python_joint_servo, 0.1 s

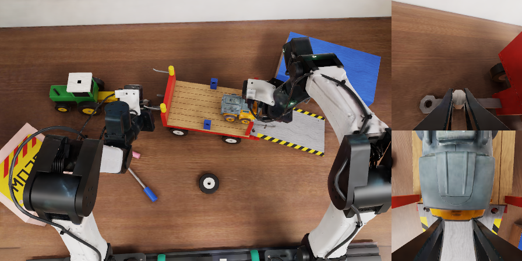R joints 4 110 86 -61 -20 -74, 374 -165 109, 5 36 -93, 98 -19 -3, 35. L joints -9 113 37 46 10 -11, 441 151 46, 82 -30 -48, -19 -95 26, 14. Camera 23 28 898, 36 -2 -93, -4 -100 0
right.servo_j([0.075, 1.923, 1.497, -1.063, -0.357, -1.294])
right.gripper.move(0.035)
left.servo_j([-0.162, 1.967, 0.653, 0.802, 0.175, -0.190])
left.gripper.move(0.014)

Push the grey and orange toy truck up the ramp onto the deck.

right.servo_j([0.173, 1.932, 1.554, -1.039, -0.342, -1.160])
left.gripper.move(0.010)
